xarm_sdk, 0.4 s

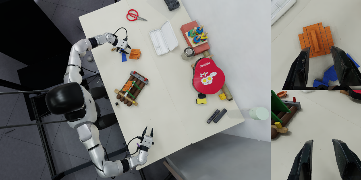R 294 -250 120, 59 72 -37, 77 -64 0, 29. L 368 284 72, 59 -47 -65, -73 -65 -19, 33. Camera 240 -160 1040, 7 17 -98, 93 -37 0
right.set_servo_cartesian([293.6, -249.5, 120.3, 179.7, -68.3, 50.7])
right.set_gripper_position(299)
left.set_servo_cartesian([368.0, 284.5, 71.7, -163.5, -47.2, -60.4])
left.set_gripper_position(340)

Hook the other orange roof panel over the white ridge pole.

right.set_servo_cartesian([293.6, -249.7, 120.5, 179.7, -68.3, 50.6])
right.set_gripper_position(303)
left.set_servo_cartesian([372.9, 293.7, 64.7, -175.6, -47.9, -43.3])
left.set_gripper_position(353)
